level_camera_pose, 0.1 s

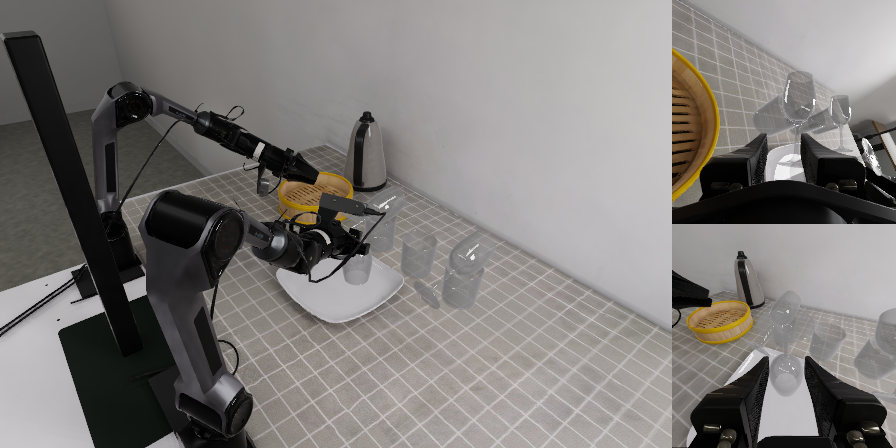R 29 518 763, 43 38 82, 88 0 -47, 40. L -58 512 1007, 90 39 -20, 17 -74 -65, 31. Camera 684, 0 54 84, 100 -1 0
R507630441543538582588500453040 L485628502590539480517426435031

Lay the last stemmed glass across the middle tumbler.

R509631445543538582589500453035 L485628502590539480517426435032
